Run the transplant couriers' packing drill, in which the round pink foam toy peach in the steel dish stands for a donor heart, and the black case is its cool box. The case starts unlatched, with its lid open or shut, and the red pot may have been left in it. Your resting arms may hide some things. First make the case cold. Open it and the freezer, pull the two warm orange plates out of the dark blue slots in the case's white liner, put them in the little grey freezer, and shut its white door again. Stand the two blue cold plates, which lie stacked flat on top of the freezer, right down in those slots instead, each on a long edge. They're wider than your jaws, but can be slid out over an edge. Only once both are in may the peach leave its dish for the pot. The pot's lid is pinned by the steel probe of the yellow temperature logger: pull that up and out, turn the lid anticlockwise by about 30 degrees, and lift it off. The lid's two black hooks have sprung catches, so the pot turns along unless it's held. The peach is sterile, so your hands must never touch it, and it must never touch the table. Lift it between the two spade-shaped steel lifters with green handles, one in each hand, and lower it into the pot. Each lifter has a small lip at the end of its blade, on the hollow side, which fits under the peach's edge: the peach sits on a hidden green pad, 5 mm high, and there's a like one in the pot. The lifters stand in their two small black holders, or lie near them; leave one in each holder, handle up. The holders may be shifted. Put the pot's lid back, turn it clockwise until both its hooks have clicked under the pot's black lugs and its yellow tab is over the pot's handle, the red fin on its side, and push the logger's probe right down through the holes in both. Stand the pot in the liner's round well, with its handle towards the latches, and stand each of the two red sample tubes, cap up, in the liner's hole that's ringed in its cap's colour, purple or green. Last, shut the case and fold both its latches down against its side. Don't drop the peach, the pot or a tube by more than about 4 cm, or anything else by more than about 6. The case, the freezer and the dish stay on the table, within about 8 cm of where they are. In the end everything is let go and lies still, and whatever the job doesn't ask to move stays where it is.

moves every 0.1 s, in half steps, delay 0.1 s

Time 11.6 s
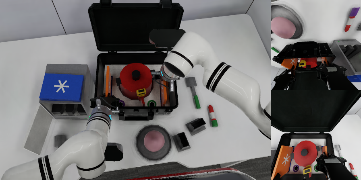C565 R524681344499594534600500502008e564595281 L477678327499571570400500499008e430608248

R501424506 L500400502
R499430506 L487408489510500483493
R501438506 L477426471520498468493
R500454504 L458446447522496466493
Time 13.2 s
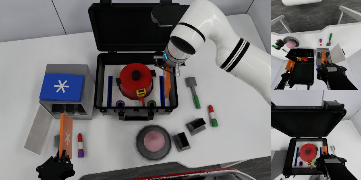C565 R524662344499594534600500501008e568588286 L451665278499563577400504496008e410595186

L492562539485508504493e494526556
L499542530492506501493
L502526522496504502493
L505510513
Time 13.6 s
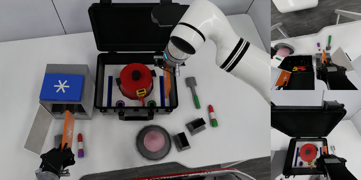C565 R524662344499594534600500501008e568588286 L448677285500570571400500500008e408600197

L503500508
L502498504
L502498504
L502498502
L502498502
L502498502
L504498502
L504498502
L502498502
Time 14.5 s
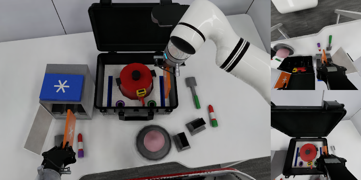C565 R524662344499594534600500501008e568588286 L449678286500571571400500501008e408600199

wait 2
R489496487498506502493 L501502508
R481492472496510504493 L500506516502500500493
R461484449493514505493 L503504512
R451480434491520507493 L503500506
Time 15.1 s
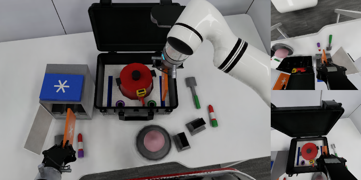C565 R522661340500595532600502494008e566588286 L448679287500571571400499501008e408601200

R435480416489524509493 L504500521
R428484406485528508493 L502502536
R422498401483526508493 L503500549
R423512399481526508493 L502500553
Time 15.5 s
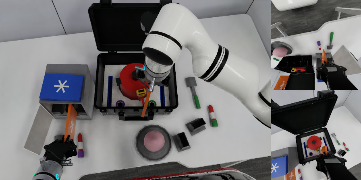C565 R510657324499597524596508472008e557589284 L449680292500570571400500501008e408602205

R426532403481526508493 L502498557
R425546409483526506493 L502500557
R428556424487524505493e450504476 L502500557
R431560434489522505493e456500479 L502498557
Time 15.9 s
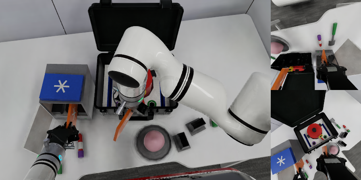C565 R495663306498599513587508451008e546591279 L449680303500570571400500501008e408604215

R443552455493518507493 L502500555
R456548465498514504493 L500500554
R471536475498510502493 L501502544
R474520483498506504493 L500502536
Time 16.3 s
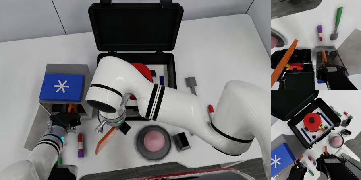C565 R485674298496600509579509439008e539591276 L449680314501570571400500501008e409604224

R489510495 L501504530
R494504497 L499504526
Re501488508 L501504512500500500515
Re501488508 L500504502500500500515
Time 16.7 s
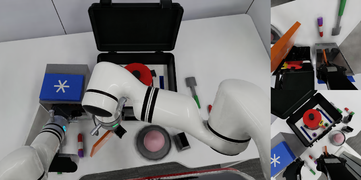C565 R483676296495600509577509437008e537589276 L449680320501570572400500501009e410604229

R498498504 L500502498500500500512
R500500502
hold
hold
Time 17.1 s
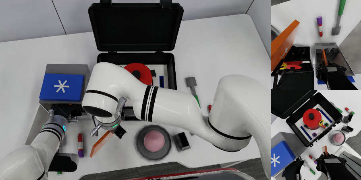C565 R483676296495599509577509437008e537588276 L449681321500570572400499501022e410604229

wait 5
L500488486
L499474472
L500464444500510504500
L505460420502522504500
L514468395503538506500
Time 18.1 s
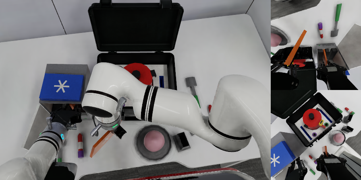C565 R483676296495599509577509437008e537588276 L452674312505569572400500507022e406600223

L521476382505550509500
L531484383507552507500
L534484389509552507500
L542488412510544503500
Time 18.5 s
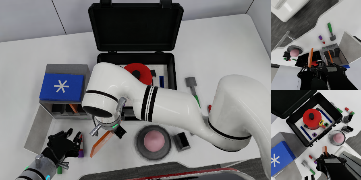C565 R483676296495599509577509437008e537588276 L458669289528566570409494541022e397589205

L545492437510536501500
L536498464508526501500
L528500479504516498500
L513500493502506498500
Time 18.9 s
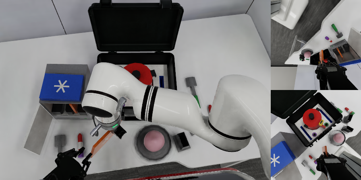C565 R483676296495599509577509437008e537588276 L467667277544562566421491561022e399585194

hold
L496502502
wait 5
L507508509
L514518516
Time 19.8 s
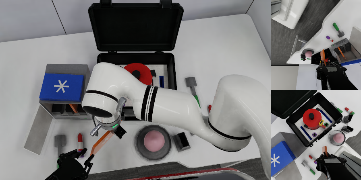C565 R483676296495599509577509437008e537588277 L468667277545561565422491562022e400586193

L520520522500502500500
Re501484510 L519522524
Re502480514 L516518522
R497494506 L514514516
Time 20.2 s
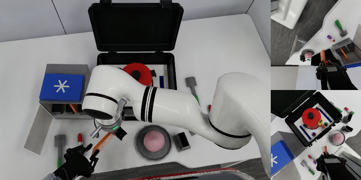C565 R483676295496600508578509438008e537587277 L471672281545561565422491562022e400590199

R499496508 L507506509502500500478
R500498504 L504500502502500500478
L502500500500500500490
L500500500500500500493
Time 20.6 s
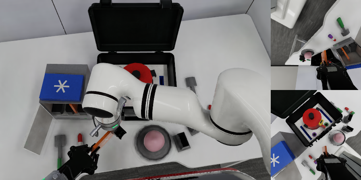C565 R483676296495600509577509437008e537586278 L473673283545561565422491562008e401592201

L500500500500502502493
L500500500500502502493
R500498502500500500515
R500498500500498500515
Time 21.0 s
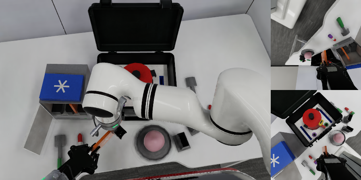C565 R483676296495600509577509437009e537586278 L473673283545561565423491563008e400592202

R500498500500498500512
hold
hold
hold
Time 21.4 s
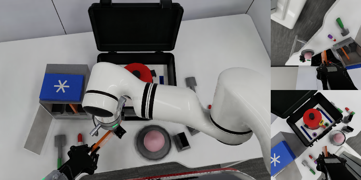C565 R482676296495599509578509438021e537585278 L473673283545561565423490563008e400592202

hold
R502490498
R502478498
R502468498
R502462498e506468519
R500468500e504466519
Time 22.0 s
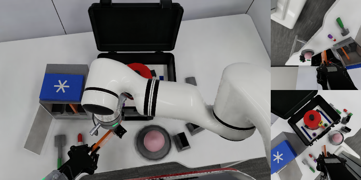C565 R483671295496600508578509438021e539584280 L473673283545561565423490563008e400592202

R495472506
R513480507501498508500
R529482509498496514500
R552482522498496520500
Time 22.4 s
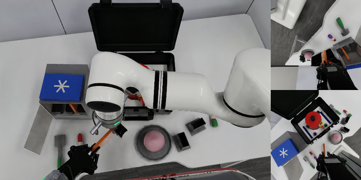C565 R484666295491599508579512440021e544580284 L473673283545561565423490563008e400592201

R560476525497494524500
R568476526497494526500 L484506498504490498493
R568474526497494528500 L466512496508482497493
R570474524497494528500 L446520494513470495493
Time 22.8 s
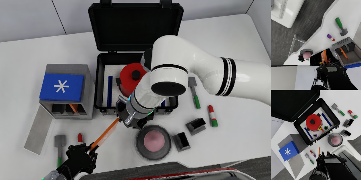C565 R494660298473596505580525446021e568583288 L470673283543559568421489560008e406594195

R546488517498500516500 L458516493508476497493
R547490515498500516500 L445526486507468493493
R549476513499492526500 L421522505519456490493
R572476522497496526500 L404526510522440480493
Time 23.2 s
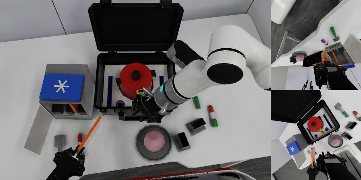C565 R503655301457590502578538451021e588585283 L458677283529552581411484542008e436602175

R576478520497496528500 L425514520523448478493
R574476520497496528500 L439510521518456480493
R570482518495498526500 L460504520514470485493e517520532
R563482515495498524500 L474502517511480489493e496514520
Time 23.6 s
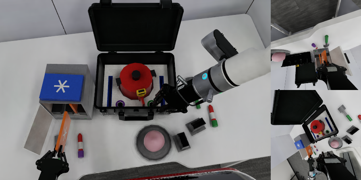C565 R516649306439579498572554457021e606586272 L442681286504538593401491508008e459609180

R547490507494500517500 L487502507507490495493
R534494504495500511500 L496500502
R516496500497500506500 L502498502
R506500501 Le488498497
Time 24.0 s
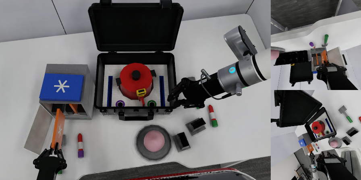C565 R524646308430572495566562458021e611587267 L440682287499534594400494501008e458611182

Le489498495
hold
hold
hold
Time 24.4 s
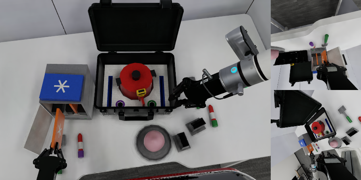C565 R525646307430571495566562457021e611587266 L440682287499534594400494501008e457611182

hold
L502498502498500500493
L503496506498502504493
L502496502
hold
L498502516
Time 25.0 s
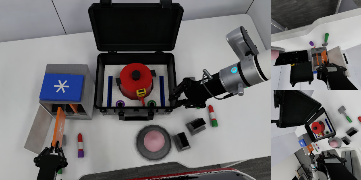C565 R525646307430571495566562457021e611587266 L440681288499535594400493502008e457611182

L498504534
L501500548e476514519
L502500553e473514523
L502502555
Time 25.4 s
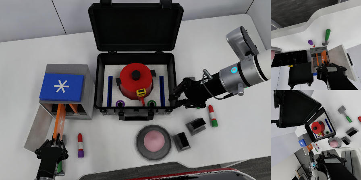C565 R525646307430571495566562457021e611587266 L440682295499535594400492502008e454613185

L502502555
L502500557
L500498556
L500500554
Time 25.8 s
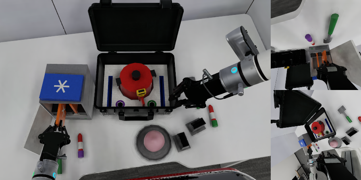C565 R525646307430571495566562457021e611587266 L440682306499535594400492502008e451616191

L502500553e482512536
L503500545e480510532
L500500536
L499504528
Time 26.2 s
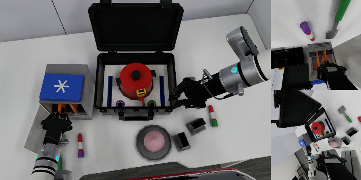C565 R525646307430571495566562457021e611587266 L440682316499535594400492502008e448618198

L499502526
L502502516500498498515
L501500506500498498515
L502500500500500500512
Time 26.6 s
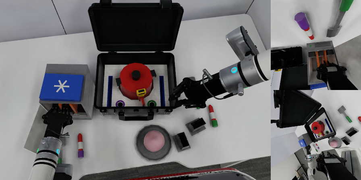C565 R525646307430571495566562457021e611587266 L440683320499535594400493502015e448619202

hold
hold
hold
hold
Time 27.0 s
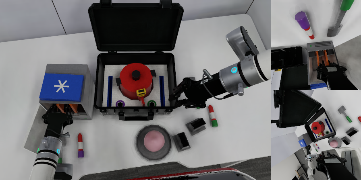C565 R525646307430571495566562457021e611587266 L440682320499535594400493502022e448619201

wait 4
L500494482
L500488466
L502474446495498493500
L507458432489498487500
L509444441480496478500
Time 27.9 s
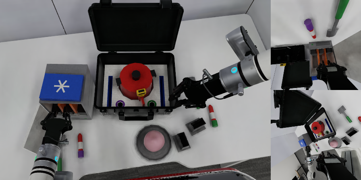C565 R525646307430571495566562457021e611587266 L442677313500536593400497501022e446616193

L507438451473492469500
L498434464470490462500
L483442470466486458500
L470446479466482460500e392458526
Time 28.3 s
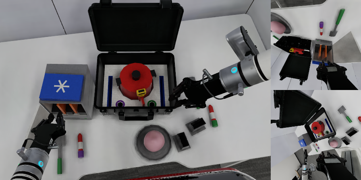C565 R525646307430571495566562457021e611587266 L442664304505553585403523492022e429606183

L462448484464476458500e399458543
L447460486460468459500
L437468487458466463500
L434484483455462469500
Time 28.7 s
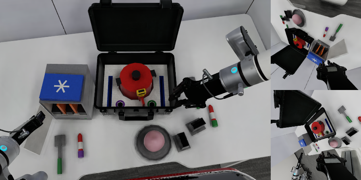C565 R525646307430571495566562457021e611587266 L432655300508572568420545462022e409598193

L430496480451458472500
L436516477448458476500
L444524478448458478500
L465540470446458478500
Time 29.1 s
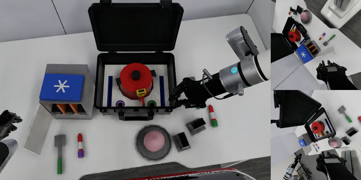C565 R525646307430571495566562457021e611587266 L418657294508591540448538424022e397589211

L479548470446460478500
L499550470452470481500
L513546475460476481500
L518536482471482487500
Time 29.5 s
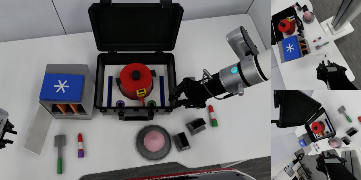C565 R525646307430571495566562457021e611587266 L414667288515599507475511404022e397587229

L513524487481488492500
L511510495490496495500
L504502500
L504500502
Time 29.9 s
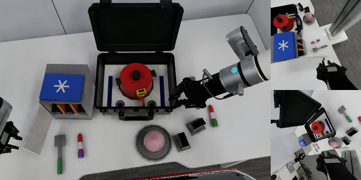C565 R525646307430571495566562457021e611587266 L416672285520598497482500402022e399588236

hold
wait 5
L504516500
L506532501
L508540501
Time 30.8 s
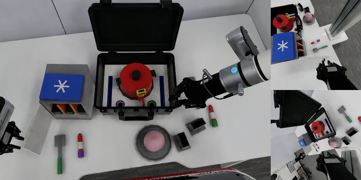C565 R525646307430571495566562457021e611587266 L417674286521598496482500402022e400589236

L506542501
L506536499
L504528498
L502514498500498500478
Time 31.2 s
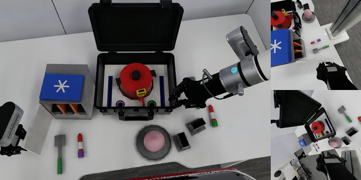C565 R525646307430571495566562457021e611587266 L418681286521598496482500402022e402592237

L498506498500498500478
L498502500500500500489
L498500502502500500494
L498500502502500500494
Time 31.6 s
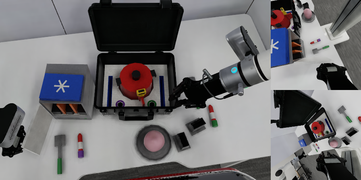C565 R525646307430571495566562457021e611587266 L418682285521598496482500402007e403593237

L498500502500500500494
L514500498500482502494
L533500494500464502494
L551502492502452500494
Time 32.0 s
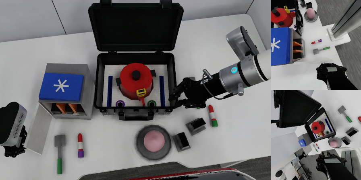C565 R525646307430571495566562457021e611587266 L421682285521598498492499400007e403595235

L563502495502442500494
L566502503502438500494
L565502509502438500494
L564500519500438500494e553550492
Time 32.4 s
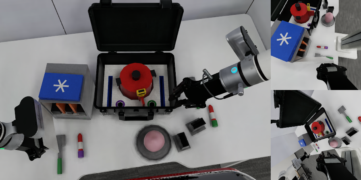C565 R525646307430571495566562457021e611587266 L434682285519598508537500407007e408602228

L562500525500438500494e564550503
L559502533500436500494
L554502538500436500494
L546500543500440502494
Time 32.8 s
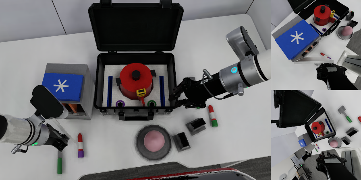C565 R525646307430571495566562457021e611587266 L447682292514598516577500436007e420611230

L539500545500442502494
L528500537498454500494
L519500530498466500494
L513500526500472500494
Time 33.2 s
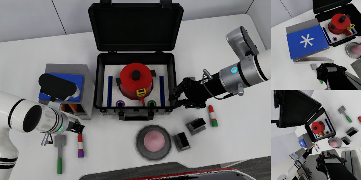C565 R525646307430571495566562457021e611587266 L454682301506598520595500470007e431614237

L512500523500474500494e501490528
L510500523500474500494e495486532
L505500525500478500494
L506500523500480500494
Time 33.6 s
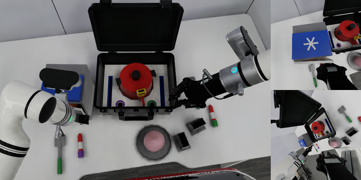C565 R525646307430571495566562457021e611587266 L456682306502598521599500490007e434613242

L506500521500480500494
L503500512500488500494e498490518
Le489492509
L498500502500500500518
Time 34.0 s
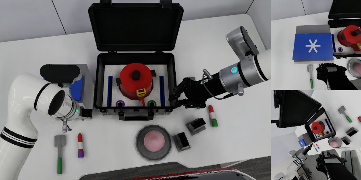C565 R525646307430571495566562457021e611587266 L458682309500598521600500500007e436612245

L498500502500500500518
L498500502500500500514
L496500502
L496498504
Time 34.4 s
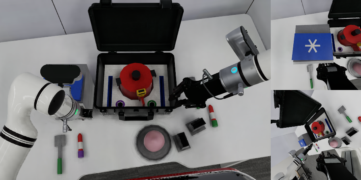C565 R525646307430571495566562457021e611587266 L458683309500598521600500500023e435611246

L496498504
L496500502
L496500502
L496500502
L496500502
L496500502
L496500502
L496500502
L496500502
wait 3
L498482496
L499464492
L495434489500500500512
L491412489500502500512e473474525
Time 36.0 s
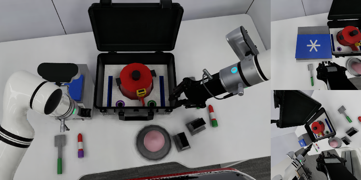C565 R525646307430571495566562457021e611587266 L457677308500598520600500500026e433610247

L479398510504502500508e466462538
L469392527506502501500
L466416567514502500500
L469444597520502500500
